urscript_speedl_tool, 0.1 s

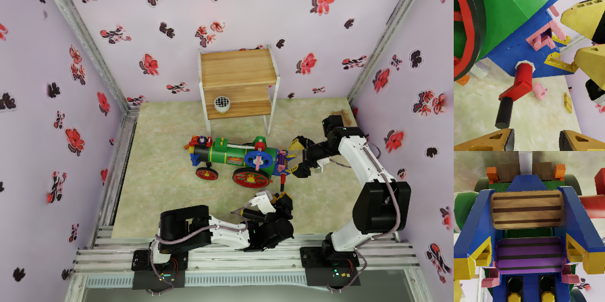R 222 789 447, -72 68 10, -16 -3 -99, 92. L 176 827 321, 37 20 91, 64 -76 -10, 30. Camera 961, -2 85 53, 100 2 0

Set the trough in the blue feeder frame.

speedl(in_tool([0.002, 0.000, 0.004, 0.00, 0.00, 0.00]), a=5) # right
rq_move(0) # right
speedl(in_tool([0.000, 0.000, 0.000, 0.00, 0.00, 0.00]), a=5) # left
rq_move(172) # left
